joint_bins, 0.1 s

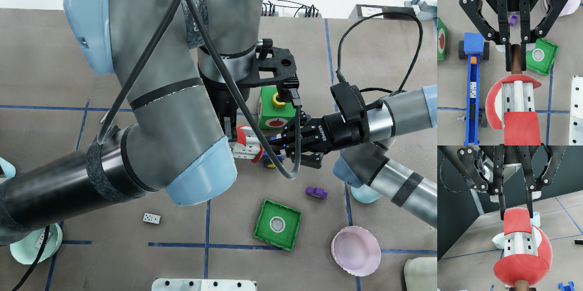R joints 44 -63 77 26 137 38, 395 -135 255, -19 93 -31, 96 10 -27, 16. L joints -36 -157 -95 -54 -124 23, 398 -34 319, -18 -1 -98, -98 -9 18, 34. Camera 195 -22 807, 35 0 -94, 2 -100 1

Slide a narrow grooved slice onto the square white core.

128 128 128 128 128 128 0 128 128 128 128 128 128 0
